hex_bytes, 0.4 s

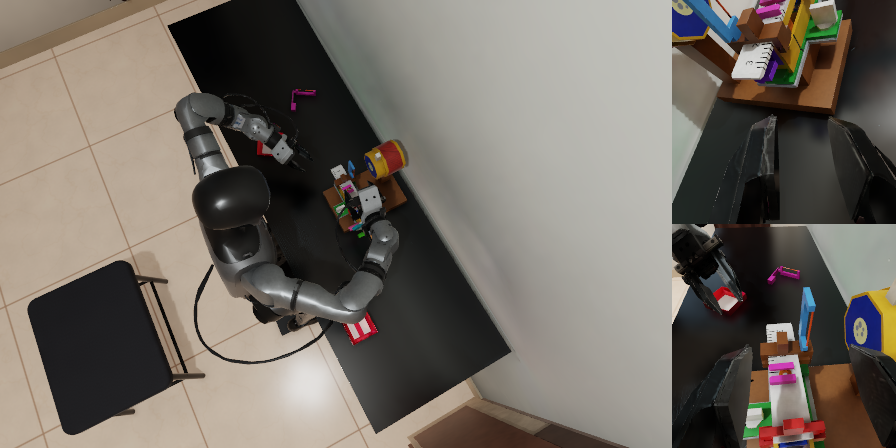R 55 1051 398, -35 34 87, 92 -1 38, 58. L -85 1126 500, 76 52 -40, -63 43 -65, 30. Camera 1257, 0 96 28, 100 0 0

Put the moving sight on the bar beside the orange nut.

7567BF74077E87D83A41078A7DB7D77B475B86EA63
